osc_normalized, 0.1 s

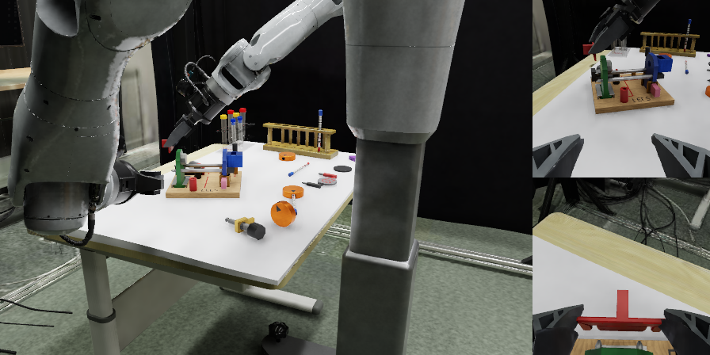R 511 -112 124, 65 32 -69, 45 -90 0, 59. L 399 130 119, 25 -93 -27, -97 -26 -1, 49. Camera -139 736 389, 41 -85 -32, -90 -43 0

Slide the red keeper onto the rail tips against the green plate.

[-0.004, 0.001, -0.013, 0.000, 0.000, 0.000, 0.55, 0.000, 0.000, 0.000, 0.000, 0.000, 0.000, -0.27]
